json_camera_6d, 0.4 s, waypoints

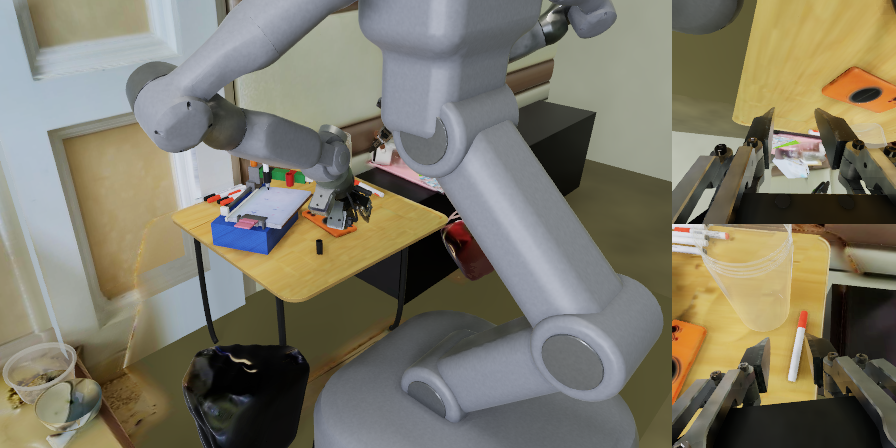R 111 -219 1570, -50 51 70, 52 -46 72, 34. L 58 -14 1304, 29 40 87, -90 -21 39, 37. Camera 713, 0 -88 -48
{"right": {"position": [0.111, -0.219, 1.570], "rotation": [-0.686, -0.727, 0.036, 0.525, -0.460, 0.716], "gripper": 0.034}, "left": {"position": [0.058, -0.014, 1.304], "rotation": [-0.337, 0.893, -0.298, -0.897, -0.209, 0.389], "gripper": 0.037}}

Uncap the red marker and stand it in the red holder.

{"right": {"position": [0.128, -0.123, 1.628], "rotation": [-0.494, -0.845, 0.203, 0.765, -0.312, 0.563], "gripper": 0.034}, "left": {"position": [0.057, -0.013, 1.304], "rotation": [-0.336, 0.893, -0.300, -0.898, -0.208, 0.387], "gripper": 0.037}}
